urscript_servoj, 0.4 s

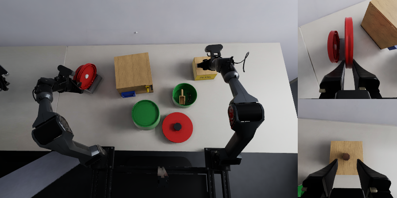R joints 3 113 -81 1 33 -2, 489 -275 128, 50 3 -87, 7 -100 0, 47. L joints 33 101 -67 -38 50 80, 367 429 156, 49 -23 -84, -43 -90 0, 16. Camera -1 1 1031, 30 5 -95, 1 -100 -5
servoj([0.0478, 1.9791, -1.4122, 0.0154, 0.5741, -0.0278]) # right
rq_move(135) # right
servoj([0.5831, 1.7564, -1.1702, -0.6632, 0.8663, 1.3998]) # left
rq_move(215) # left

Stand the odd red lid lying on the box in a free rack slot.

rq_move(134) # right
servoj([0.5818, 1.7807, -1.1429, -0.6861, 0.8305, 1.4368]) # left
rq_move(255) # left
